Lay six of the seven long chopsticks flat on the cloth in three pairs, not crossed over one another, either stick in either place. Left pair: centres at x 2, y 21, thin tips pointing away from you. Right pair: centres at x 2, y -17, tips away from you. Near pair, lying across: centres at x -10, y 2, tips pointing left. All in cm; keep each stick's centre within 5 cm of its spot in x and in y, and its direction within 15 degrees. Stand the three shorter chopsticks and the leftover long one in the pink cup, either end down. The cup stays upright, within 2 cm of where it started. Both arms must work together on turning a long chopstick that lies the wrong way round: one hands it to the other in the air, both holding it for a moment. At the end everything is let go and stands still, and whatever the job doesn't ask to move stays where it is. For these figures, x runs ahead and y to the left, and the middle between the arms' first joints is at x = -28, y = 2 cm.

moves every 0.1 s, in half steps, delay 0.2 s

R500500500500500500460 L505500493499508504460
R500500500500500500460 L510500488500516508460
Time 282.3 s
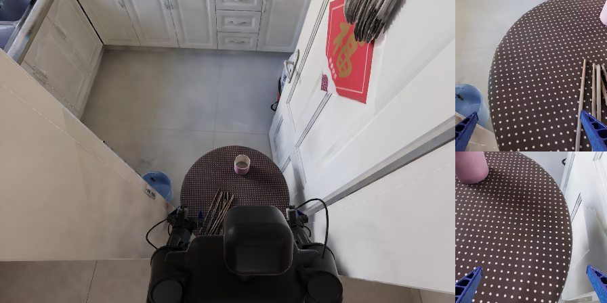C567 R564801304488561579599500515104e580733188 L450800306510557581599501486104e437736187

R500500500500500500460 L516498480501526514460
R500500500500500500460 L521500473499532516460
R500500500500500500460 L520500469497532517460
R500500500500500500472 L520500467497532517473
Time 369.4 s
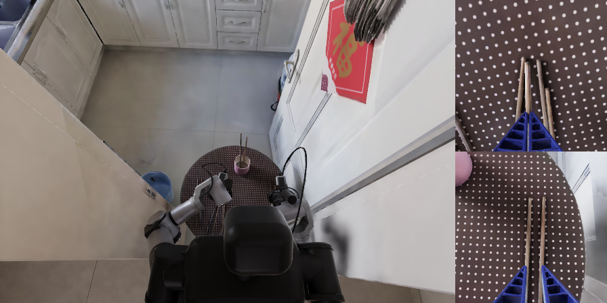C567 R557803326496585553600500508016e578762235 L488816323502598519598502480004e434752278

L531474540520490500497e516486527
L530468545523490501497
L532460556529484502497
L537450560531484500497
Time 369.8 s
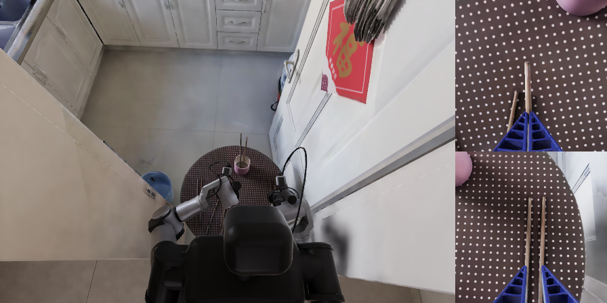C567 R557803326496585553600500508016e578762235 L494810334498593536599506490004e439751282

L532446556531484500497
L530440553531484502497e536476533
L528436547531484502497e536472535
L524426546533486503497
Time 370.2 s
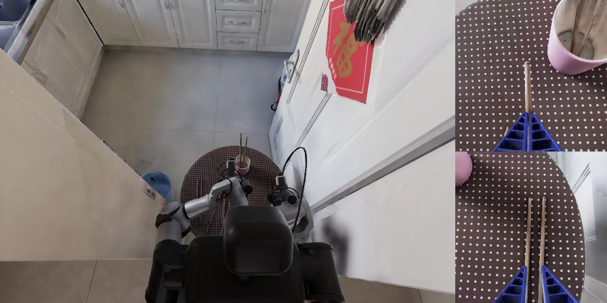C567 R557803326496585553600500508016e578762235 L501799346492582556600506505004e447749286

L523424540533486501497
L524418544535490499497
L525416548535494501497
L524414554537500500497
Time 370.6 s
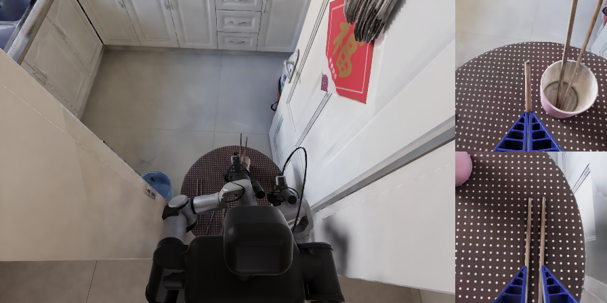C567 R557803326495585553600500508016e578762235 L505783356485566574599504516004e453744291

L525414558536504498497
L519420561533512499497e487466527
L517424562531520502497e471466527
L518426554529524502497
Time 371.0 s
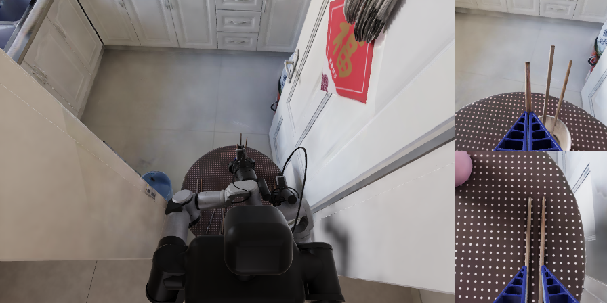C567 R557803326495585553600500508016e578762235 L510765368488545589599499514004e454739296

L521428542525526501497
L519452533523526501497
L518476527523526501497
L511528512513514501497
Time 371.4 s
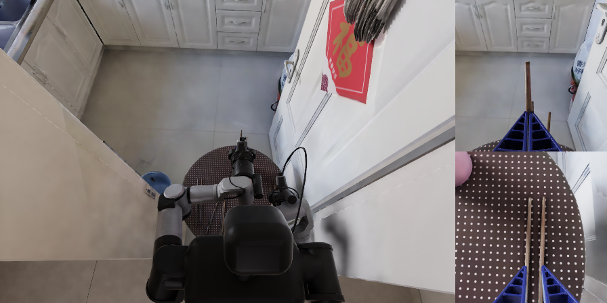C567 R557803326495585553600500508016e578762235 L513753377503528596600499497004e448734299

L500564502
L501574496
L500570498
L502572498
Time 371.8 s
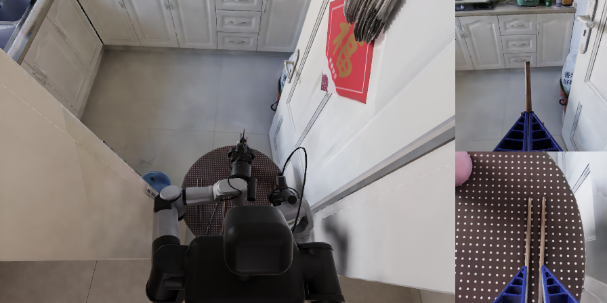C567 R557803326495585553600500508016e578762235 L515760380511520597599500489004e444737297

L500570498
L500564498e511528477
L500562498e513528477
L496540499498498498514
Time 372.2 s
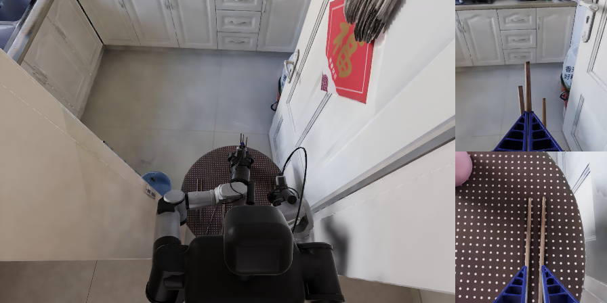C567 R557803326495585553600500508016e578762235 L515773380511520597599501488004e446741294

L498514498498500500510
L504500499500500500506
hold
hold
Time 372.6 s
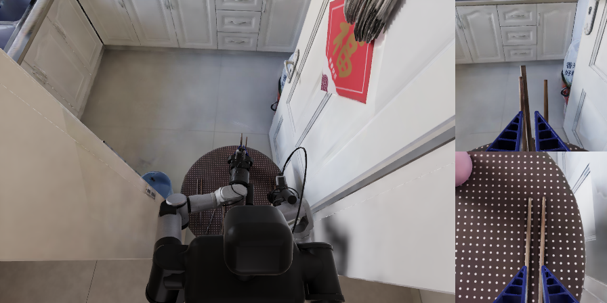C567 R557803326495585553600500508016e578762235 L515778380511521597599500489014e447744292

hold
L499486488
L497474476
L496460460
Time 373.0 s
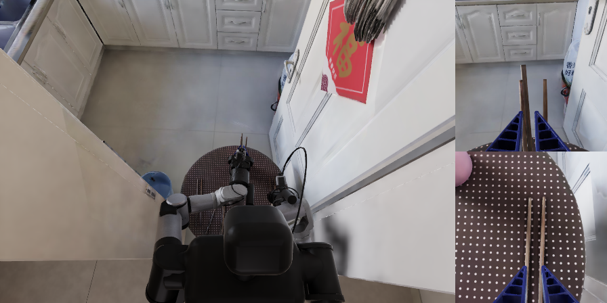C567 R557803326495585553600500508016e578762235 L515777379510520597599501489014e447744291

L495450450
L502466469
L502490489
L496502499
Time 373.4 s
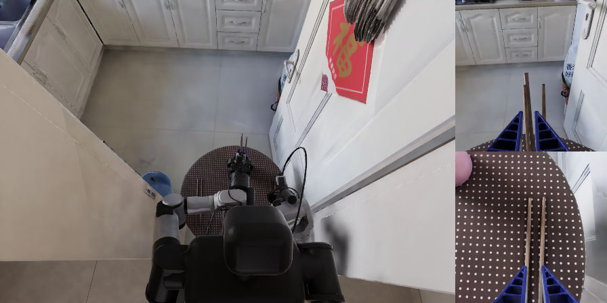C567 R557803326495585553600500508016e578762235 L514768371511520597599500489014e444743291

hold
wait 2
L494510499496498501500e497502497
L478530494484492503500e500510490
L459558482471486506500e502522479
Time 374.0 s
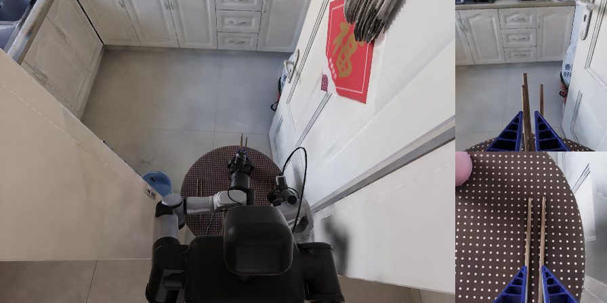C567 R557803326495585553600500508016e578762235 L514769371511521597599500489014e443744291

L450584466459482507500e503532467
L443604445446482507500e506536460
L443614422436486507500e506538454
L449616403430492507500e507540447
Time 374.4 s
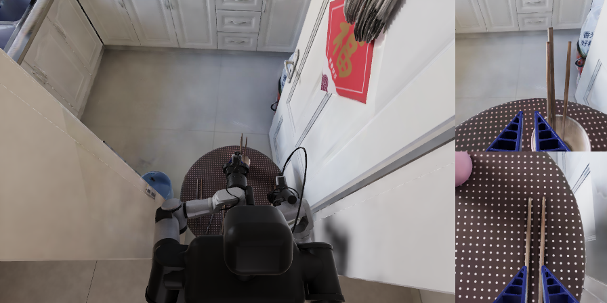C567 R557803326495585553600500508016e578762235 L503786364497550587600506500014e444749285

L462608388429496501500e509538445
L474592379434502496500e507532445
L483572383441506492500e504528450
L492552395448508488500e505522456
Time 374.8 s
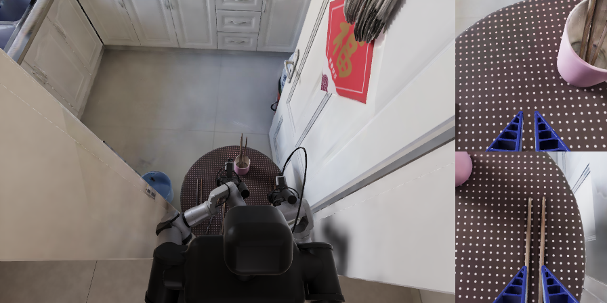C567 R557803326495585553600500508016e578762235 L494809341494586551600509497014e445756275

L498532423463506489500e505516466
L499516455480504492500e504510479
L502504481493502495500e502504491
L501500496
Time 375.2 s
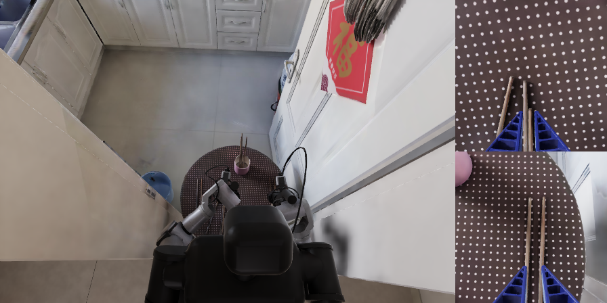C567 R557803326495585553600500508016e578762235 L493817324502597525599501490014e446760268

hold
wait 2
L508528507
L513558512
L507544505
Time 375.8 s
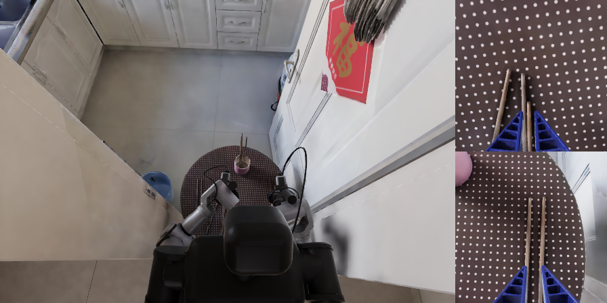C567 R557803326495585553600500508016e578762235 L494819324503597525599499490014e445760267

L502524500e481488527
L502518502e476484530
L493516506
L498512500
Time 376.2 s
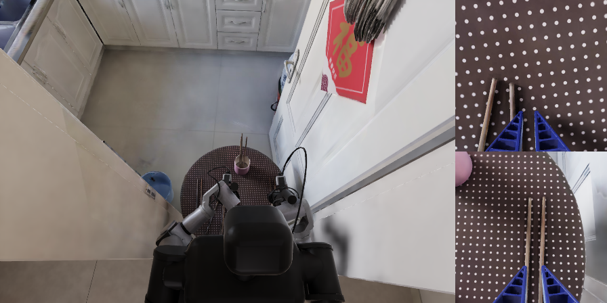C567 R557803326495585553600500508016e578762235 L495826325503597524600500490014e445759268

L496508501
L494504499e483490518
L491502498e480488521
L489502498
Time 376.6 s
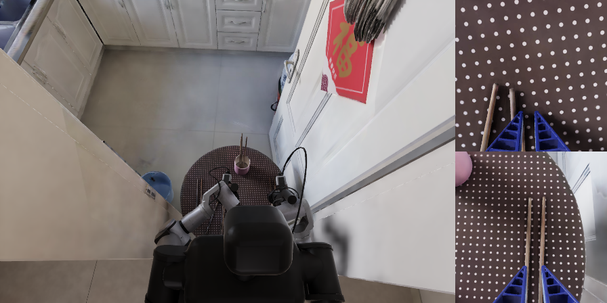C567 R557803326495585553600500508016e578762235 L495828325503597524600499490014e443759270

L494502493
L495502487
L497502474
L495502468e481498496
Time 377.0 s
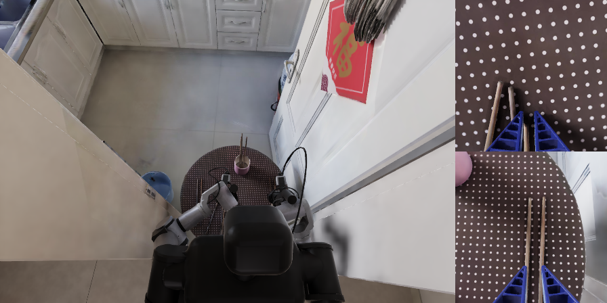C567 R557803326495585553600500508016e578762235 L494828324503597525599499490013e440757271

L497502466e479496498
L500500500500500500500
L500500500
hold
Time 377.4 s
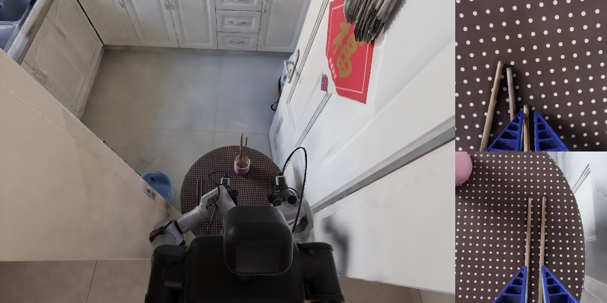C567 R557803326495585553600500508016e578762235 L493828320503597524600499491013e438757270

hold
hold
hold
hold
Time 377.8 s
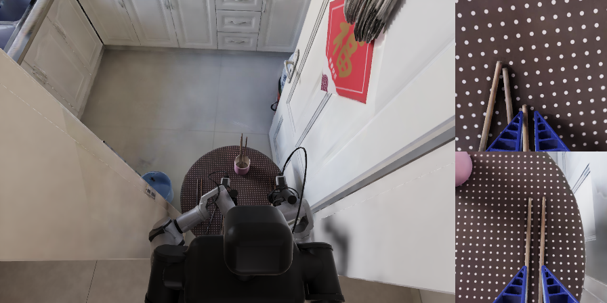C567 R557803326495585553600500508016e578762235 L493828320503597525600499491013e437757271

hold
L496500493
L495500485498500502500
L497502486
L500502492
L501502496500502500487
L502502498500502500487
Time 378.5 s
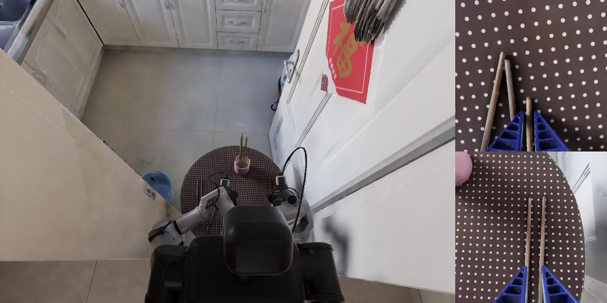C567 R557803326495585553600500508016e578762235 L492828318502597524600500491013e437757270

hold
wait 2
L502494500
L502488500
L500474500e490488519
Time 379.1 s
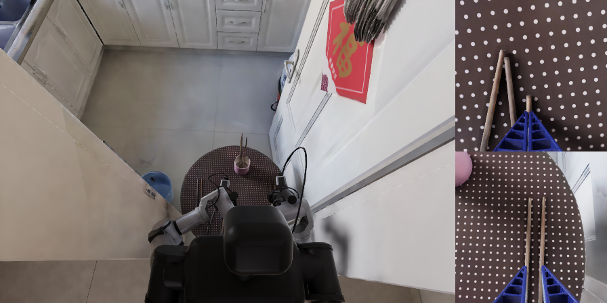C567 R557803326495585553600500508016e578762235 L492828317502597524600500490004e436757270

L501462504e489486523
L502452508
L503450503
L501468506
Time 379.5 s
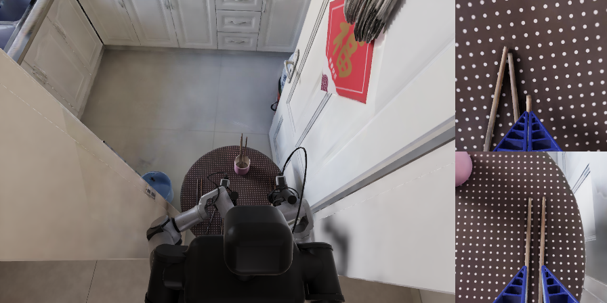C567 R557803326495585553600500508016e578762235 L492823317502597523599501490003e435756272

L503488505
L501498504
L501498504
L501496504
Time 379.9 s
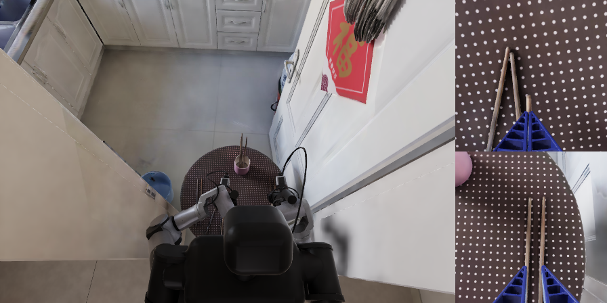C567 R557803326495585553600500508016e578762235 L492818317502597524599500489003e435755274

L501496504
L501498504
L501498504
L501496504
L501496504
L501498504
L501498504
L501496504
L507482525510500498497
L516466546520500498497
L525446568530500496497
L531436577533502493497
L534428581535504492497e501478535
L533426579536504494497e504476536
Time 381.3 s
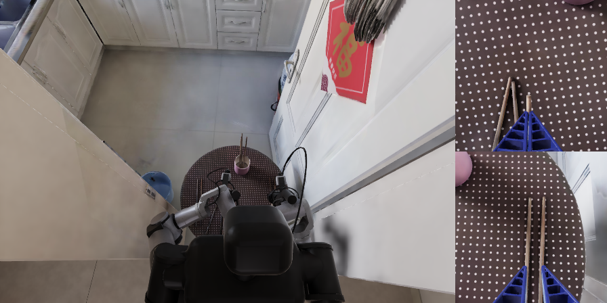C567 R557803326495585553600500508016e578762235 L496808330504591542599500490003e435753277

L531424577536504496497
L530422573536504494497
L531420571535504492497
L531418569534502495497
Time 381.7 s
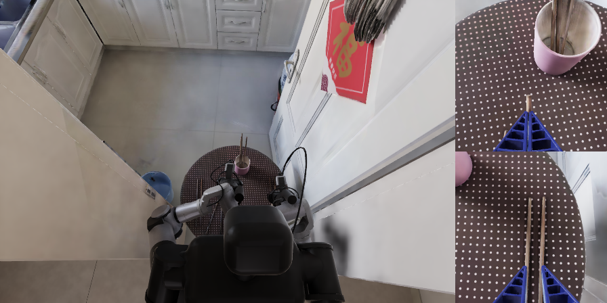C567 R557803326495585553600500508016e578762235 L502793346509577564599499487003e436749283

L529416568534502495497
L532414565536504494497
L529414561534504495497
L529412559534502495497
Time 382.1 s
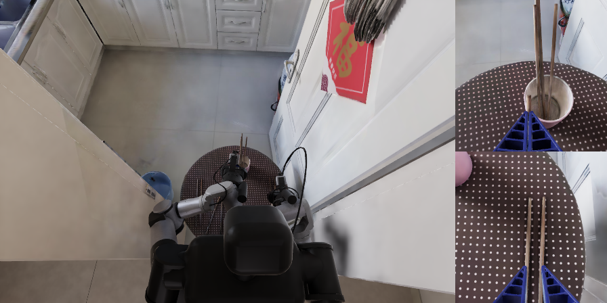C567 R557803326495585553600500508016e578762235 L508776360513557581599499485003e438746287

L529408557536502494497
L530410553534504495497
L529408551534504495497
L527404549536502494497
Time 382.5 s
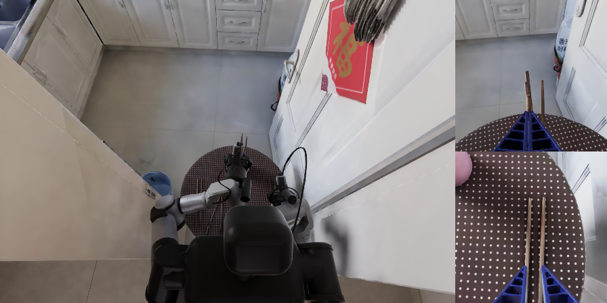C567 R557803326495585553600500508016e578762235 L513757372516535592598500483003e441743291

L525440542532502495497
L522476536527502494497
L512530518512502497497
L501566506
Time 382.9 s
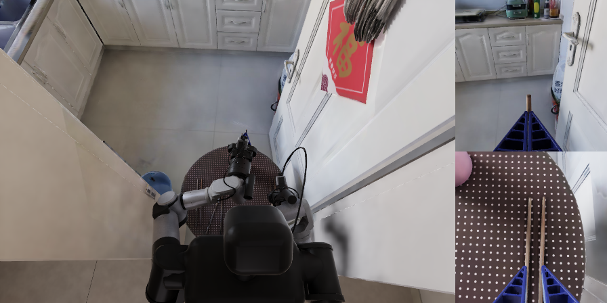C567 R557803326495585553600500508016e578762235 L518743381519510598598499481003e443742293

L500566500
L500566500
L502568500
L498566500
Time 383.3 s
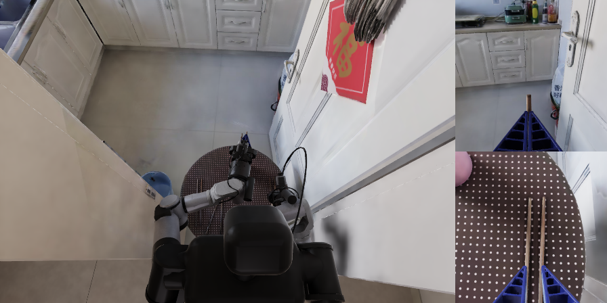C567 R557803326495585553600500508016e578762235 L519755382520509598598499480003e444745290

L500556500
L500556500
L500536500500498502514
L498514500500498502510
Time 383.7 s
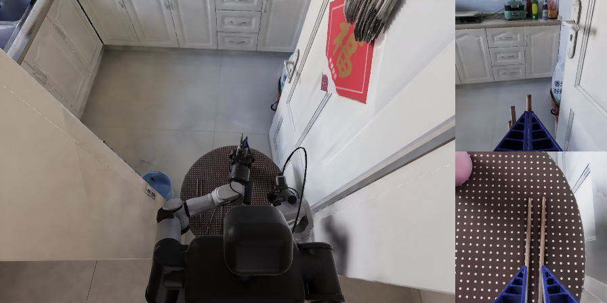C567 R557803326495585553600500508016e578762235 L519768382520510598598499480004e446748287

L502498502500500500506
hold
hold
L502496502
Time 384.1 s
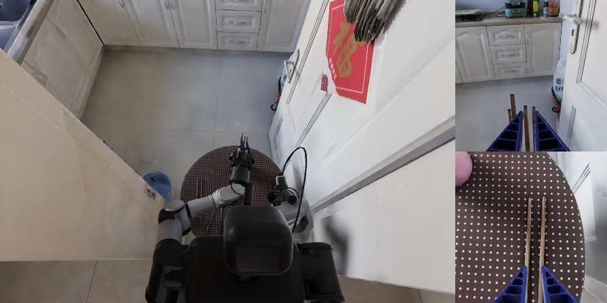C567 R557803326495585553600500508016e578762235 L519770382519510598598500481013e447749286

L500484490
L495474478
L492458461
L490448451e470494502
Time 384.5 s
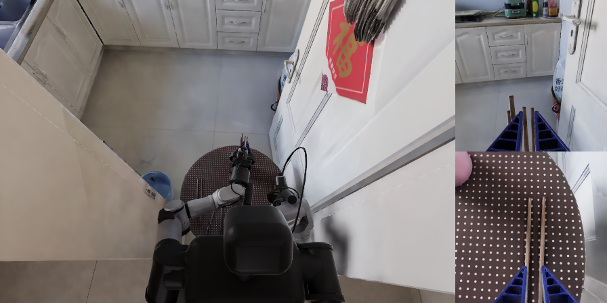C567 R557803326495585553600500508016e578762235 L519767380519510598598501481013e445748286

L497466468e480492504
L502488491
hold
hold
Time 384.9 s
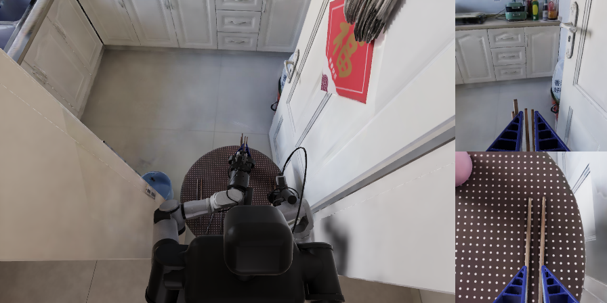C567 R557803326495585553600500508016e578762235 L517761373519510598598500481013e441748286

hold
L496504499498498498500e499502496
L486516493492496500500e497510486
L474530485484494499500e494520473
L462546477477492497500e491530459
L449556470471490498500e488536445
